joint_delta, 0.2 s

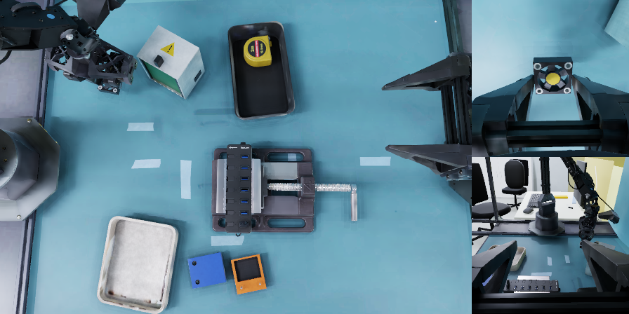R joints 0 -54 67 -1 -15 -1, 2 -181 322, 0 100 3, 100 0 3, 70. L joints 42 -6 47 0 47 -35, 170 278 55, 1 0 -100, -22 -98 0, 39. Camera -152 4 806, 22 3 -98, 0 -100 -3

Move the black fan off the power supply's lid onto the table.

L499526510499474502485
